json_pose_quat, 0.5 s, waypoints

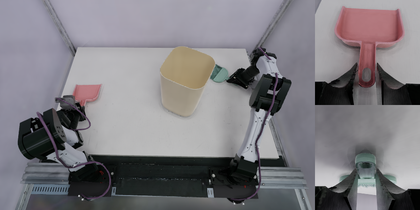R 524 -391 11, 16 20 -97, -78 63 0, 24. L 312 420 50, 97 9 -22, 10 -100 1, 27. Camera -122 13 835, 50 2 -87, 2 -100 -1
{"right": {"position": [0.524, -0.391, 0.011], "rotation": [0.115, -0.429, 0.894, 0.058], "gripper": 0.024}, "left": {"position": [0.312, 0.420, 0.050], "rotation": [0.028, -0.782, -0.039, -0.622], "gripper": 0.027}}

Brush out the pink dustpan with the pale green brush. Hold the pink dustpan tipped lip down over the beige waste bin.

{"right": {"position": [0.521, -0.391, 0.010], "rotation": [0.105, -0.432, 0.894, 0.057], "gripper": 0.000}, "left": {"position": [0.312, 0.418, 0.051], "rotation": [0.025, -0.780, -0.036, -0.625], "gripper": 0.000}}
